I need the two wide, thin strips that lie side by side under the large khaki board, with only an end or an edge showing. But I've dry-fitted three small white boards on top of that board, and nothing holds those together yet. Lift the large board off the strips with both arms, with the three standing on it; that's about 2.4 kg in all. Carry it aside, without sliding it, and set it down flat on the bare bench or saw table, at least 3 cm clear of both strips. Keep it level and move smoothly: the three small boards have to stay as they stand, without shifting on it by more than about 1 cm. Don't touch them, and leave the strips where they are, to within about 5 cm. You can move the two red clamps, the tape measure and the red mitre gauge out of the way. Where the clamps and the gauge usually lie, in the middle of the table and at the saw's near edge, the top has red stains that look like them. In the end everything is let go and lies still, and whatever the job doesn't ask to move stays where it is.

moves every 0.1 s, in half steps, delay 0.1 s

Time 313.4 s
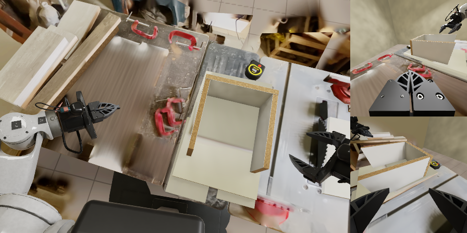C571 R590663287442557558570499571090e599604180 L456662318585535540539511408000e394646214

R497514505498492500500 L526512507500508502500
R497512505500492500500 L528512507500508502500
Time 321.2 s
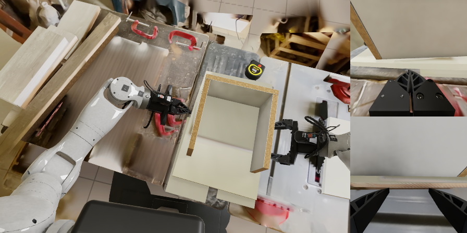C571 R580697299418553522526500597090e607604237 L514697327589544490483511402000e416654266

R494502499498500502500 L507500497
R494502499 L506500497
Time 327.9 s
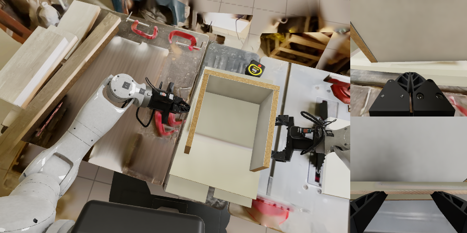C571 R573691300419555522526500597090e609601230 L515690326588547491483512402000e414654265

R455474523507498503500 L486476501504502499500
R455476523507498503500 L486478501504502499500
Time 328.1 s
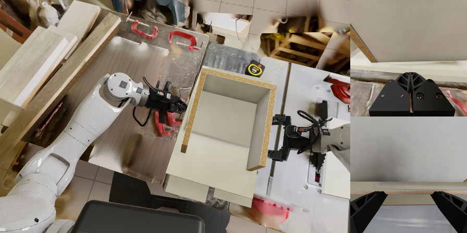C571 R570691301420556521526501596090e609601230 L512690327587549492483513402000e413653265

R454476523505498503500 L486480501
R451478522505498503500 L484484501502502498500
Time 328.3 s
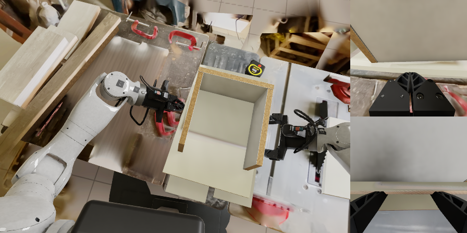C571 R567691302420556521526501596090e609600230 L509689327586551493483514402000e411652265

R451478522507498503500 L484484501504502497500
R451476522507496505500 L484482501
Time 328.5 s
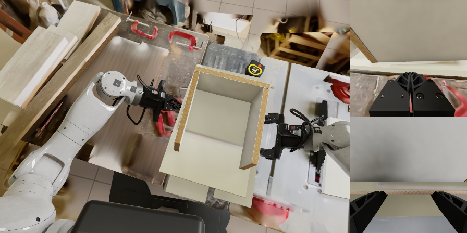C571 R565691302421557521527501596090e609600230 L506690328585551493484514402000e409652265

R463476519507496505500 L495482497
R461478520505498503500 L494482499501502496500
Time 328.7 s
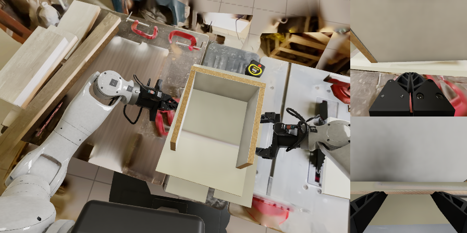C571 R563691303421557521526501596090e609600230 L504690328585552493483515402000e408651264

R455478521505498503500 L490482500
R449476522507496505500 L482482501502502498500
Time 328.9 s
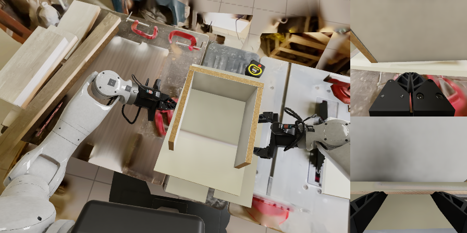C571 R560691303421558521527501596090e609600230 L501690329585553494484515402000e407651264

R451476522507496505500 L484482501
R449476522507498505500 L484482501504502497500
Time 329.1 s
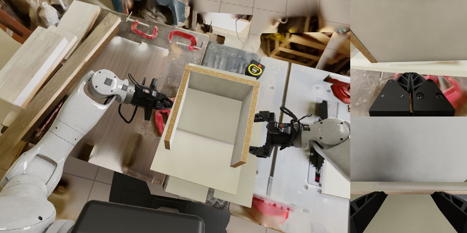C571 R557691304421558521526501596090e609600231 L498690330584554494483515403000e405650264

R449476522507498505500 L484482503
R449474522507496505500 L484484503
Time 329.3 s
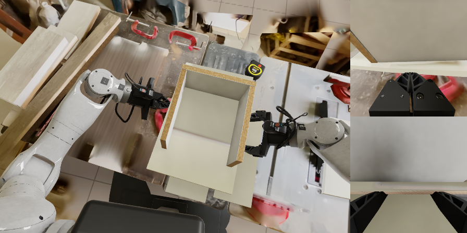C571 R554691304422558521527501596090e609600232 L495690330584554495484516403000e404649264

R455474521505496505500 L490484500501502496500
R453474521505496505500 L488486500
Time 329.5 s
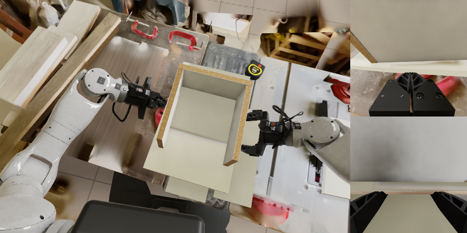C571 R552691305422559521526501596090e609600233 L493690331584555495484516403000e403649263

R451474520507498505500 L484484501502502498500
R447474520507498505500 L482482503
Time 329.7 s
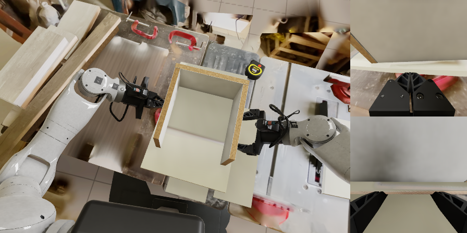C571 R549691306422559521526501596090e609600233 L490690332583556496484517403000e402648263

R447474520507496505500 L482484503501502496500
R449474522507496505500 L484484503501500496500e480486502
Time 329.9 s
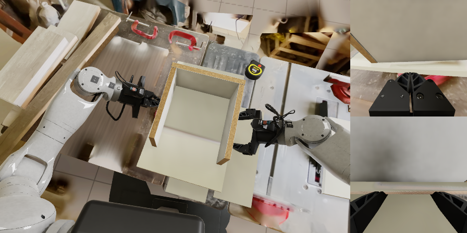C571 R547692306422559521527501596090e608600234 L488690332583556496483517403000e400648263

R449472520505496505500 L482486503e478484502
R446472518505496505500 L482486503504502497500
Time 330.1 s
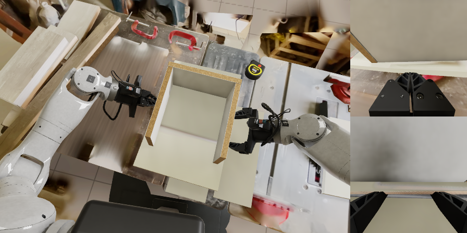C571 R544692307423560521526501596090e608600235 L485690333583556496484517403000e399646263

R449472520507498505500 L485484505
R449472520507498505500 L485484505504502497500
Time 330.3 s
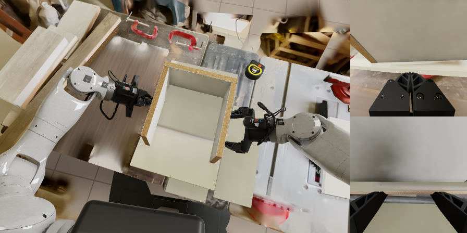C571 R540692307423560521527501596090e608600237 L482690334582557497484518403000e397645263

R449474520507496505500 L484486503
R447472520505496505500 L482486503502502498500
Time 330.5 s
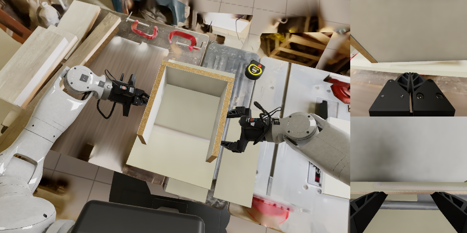C571 R538692308423561521527501596090e607601238 L479690334581558498484518403000e395644263

R446472518505496505500 L482486503
R446472518505496505500 L483484505
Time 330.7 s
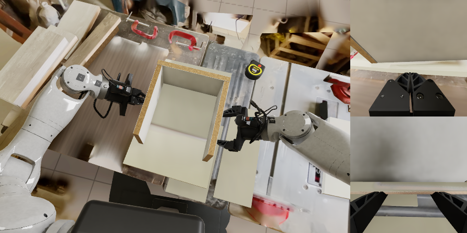C571 R536692309424561520526501596090e607601239 L477691335581559498484518403000e395643263

R446472518507498505500 L483484505501500496500e482482503
R446472518507498505500 L483484505504500497500e480480504
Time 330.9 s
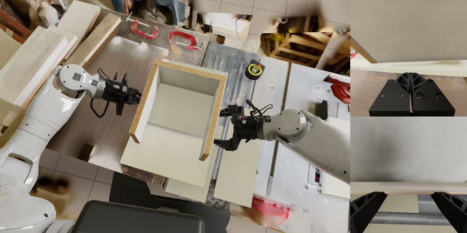C571 R532692309424562520526501596090e606601241 L473691335581559498485518403000e393642263

R448470518505496507500 L485486505
R450472518505496507500 L487484505502502498500
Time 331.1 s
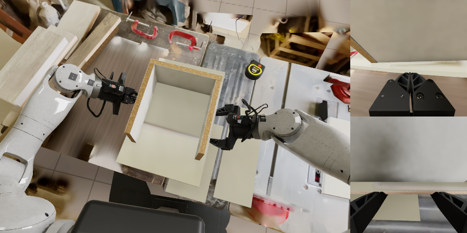C571 R530692310424562520526501596090e606601242 L471691336580560499484519403000e391640263

R448474518505498505500 L485484507
R446474516505498505500 L485482507503502495500
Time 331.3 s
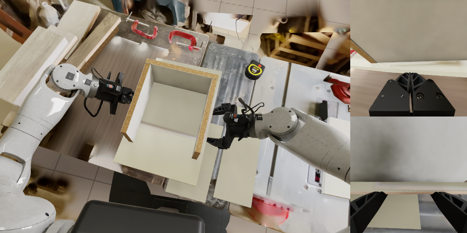C571 R527692311425563520526501597090e605601244 L467691336580561499484519403000e390639263

R446470516505498507500 L483482509
R446470516505496505500 L483482507504500497500
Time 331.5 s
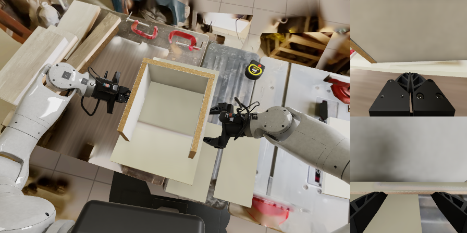C571 R524692311425563520526501596090e604602246 L464691337579561499484520403000e390639263

R446472516505496505500 L483484507e485480505
R446472516505496507500 L483484507e485480505
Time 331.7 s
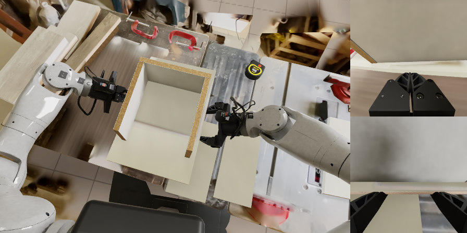C571 R521692312426564520526501597090e604602248 L461691338579562500485520403000e388637263

R448472516505498507500 L485486507504502497500
R448472514505498505500 L485486509
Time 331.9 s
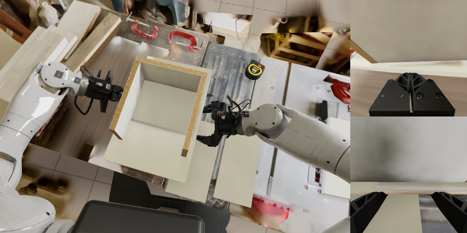C571 R518692313426564520526501597090e603602249 L459691339578562501485520403000e387636263

R448474514505498505500 L485484507
R446472516505496507500 L483484509502500498500
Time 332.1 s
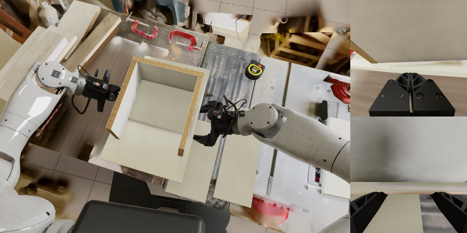C571 R515692313426564520526501596090e602602251 L456692339578563500484520403000e386635263

R446472516505496507500 L483482509
R446474518505498507500 L484482511
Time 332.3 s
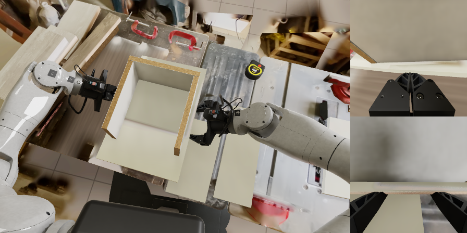C571 R513693314426564519526501597090e601603253 L453692339577564501484520403000e386634263

R446474516505498507500 L486482511503502495500e489482508
R448474516505498505500 L486482511e489480508
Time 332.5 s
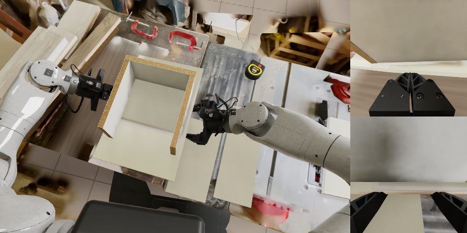C571 R509693314426565520526501596090e599603255 L450692340577564501484520403000e385633264

R448474516505498507500 L486486511504500497500
R446474516505496507500 L484490511
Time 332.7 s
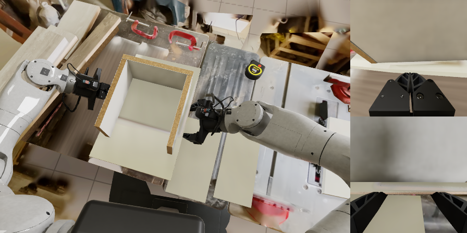C571 R507693315427565520526501596090e599604256 L448692341577564501484521403000e384632264

R448476516505496507500 L485492509
R450476516505498507500e487512515 L488490510503502495500
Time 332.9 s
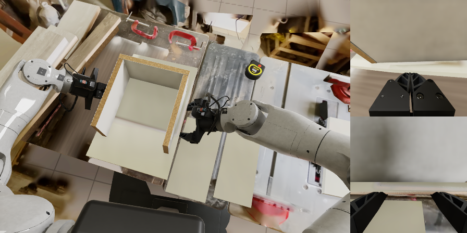C571 R503694316427565519526501597090e597605259 L444693342576565502484521403000e384631264

R456476515505498507500e490512512 L496486509503502495500
R460476514505498507500 L498488511503500493500
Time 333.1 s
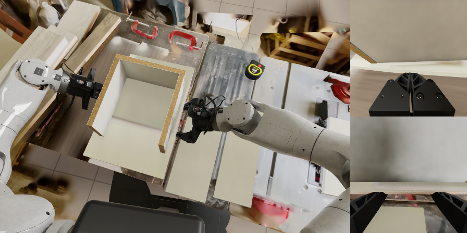C571 R501694316427565519526501596090e596606260 L442693342576565502484521404000e384631265

R460476514505496507500 L498490509503502493500e498488511
R460478514505498507500 L500492508501502494500e496486511
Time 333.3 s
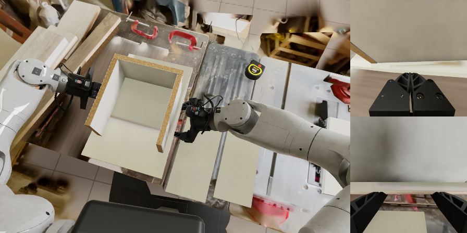C571 R500695317427565519526501597090e595607261 L440694342576565502484521404000e384630265

R462476513505498507500 L500488510
R466472513506498509500 L506486509503500495500
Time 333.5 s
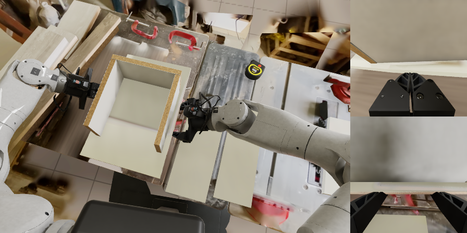C571 R499695317427565519526501597090e594607261 L439694343576565501484521404000e384629266

R468474512506498509500 L508488509503500495500
R468478512505498507500 L508490509503500495500
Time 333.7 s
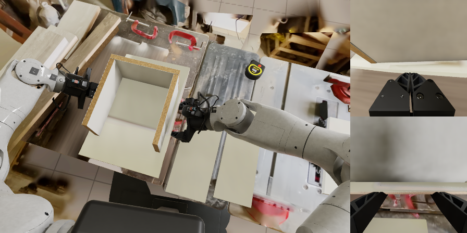C571 R498696317427565520526501596090e594608262 L438695343576565502484521404000e384629266

R466478513505496507500 L505494507503502495500
R470476512505496507500 L509492506503502493500
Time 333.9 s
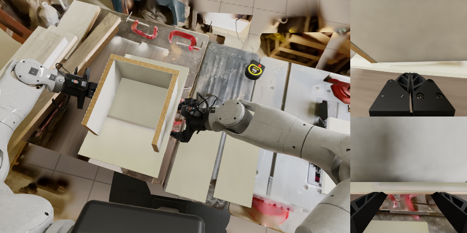C571 R497697318427565520526500597090e593608263 L437695343576565502484522404000e384629267

R471476510506498509500 L511492506501502494500e500490508
R471476510506498509500 L511492506e498488509
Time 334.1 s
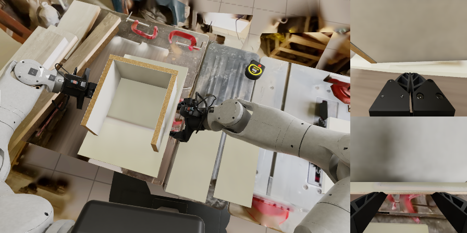C571 R496697317427566519526501597090e592609263 L437696343576565501484521404000e384628267

R472474512506498509500 L512488508
R476474511505498507500 L513488506
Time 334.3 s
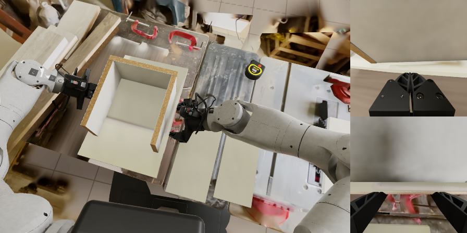C571 R496698317427565519526501597090e592609263 L436697343576565501484521404000e384628268

R477474508505498507500 L515488503
R479476508505498507500 L515490501
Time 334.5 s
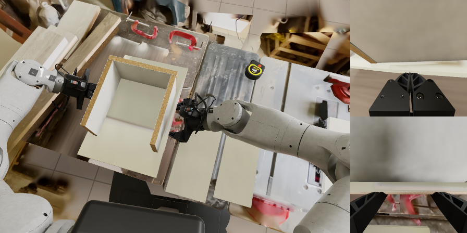C571 R496698318427565520526500597090e592609263 L436697343576565501484521404000e384628268

R479478508503498506500 L514492499501502496500
R481480506503498506500 L512492500
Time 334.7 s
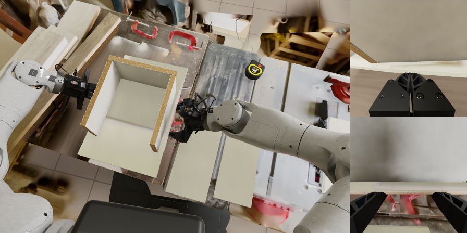C571 R496698318427565520526500597090e592609263 L436697343576565502484521404000e384628268

R481480506503498506500 L512494500
R481482506503498506500 L512494498500502498500e496490503
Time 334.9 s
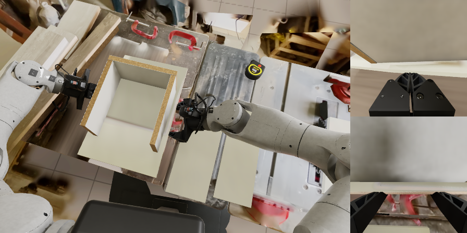C571 R496698318427565519526500597090e592609263 L436697343576565502484521404000e384627268

R482484503503498506500 L511496496e494488503
R484486503 L511498496
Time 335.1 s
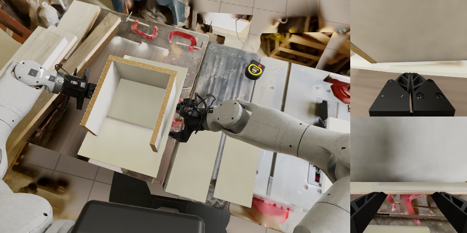C571 R496698318427565519526500597090e592609264 L436697343576565502484521404000e383627268

R486488501 L511498494
R486490501501498504500 L511500492
